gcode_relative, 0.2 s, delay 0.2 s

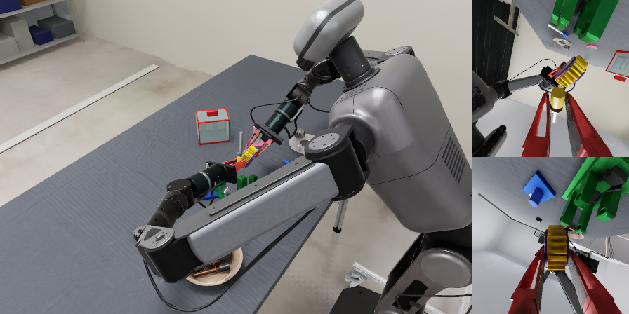R 328 -20 176, 23 81 -54, -93 0 -38, 34. L 320 82 199, -14 -98 -15, 95 -9 -30, 20. Camera -140 808 906, 42 -66 -63, -84 -54 0

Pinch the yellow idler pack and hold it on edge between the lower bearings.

T1 G91 G1 X0.7 Y0.7 Z0.5 A0.4 B-0.1 C0.4 S0.0
T2 G91 G1 X0.0 Y0.0 Z0.0 A0.0 B0.0 C0.0 S0.0
